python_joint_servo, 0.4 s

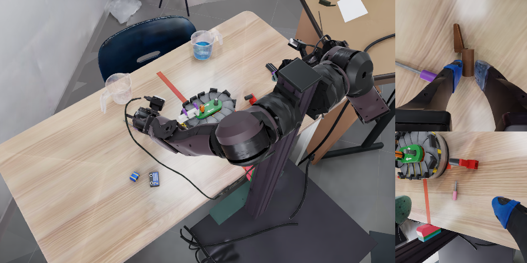R joints -21 30 35 103 75 10 -71, 222 -242 156, 44 50 -75, -4 -82 -57, 93. L joints -55 -15 65 15 -15 -36 6, 406 176 14, 37 -25 -89, -81 -56 -18, 14. Camera -261 462 1105, 43 -31 -85, -59 -81 0
right.servo_j([-0.374, 0.523, 0.607, 1.797, 1.309, 0.169, -1.236])
right.gripper.move(0.093)
left.servo_j([-0.957, -0.262, 1.135, 0.268, -0.270, -0.630, 0.107])
left.gripper.move(0.014)

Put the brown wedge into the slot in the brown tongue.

left.servo_j([-0.951, -0.264, 1.133, 0.277, -0.276, -0.627, 0.120])
left.gripper.move(0.000)
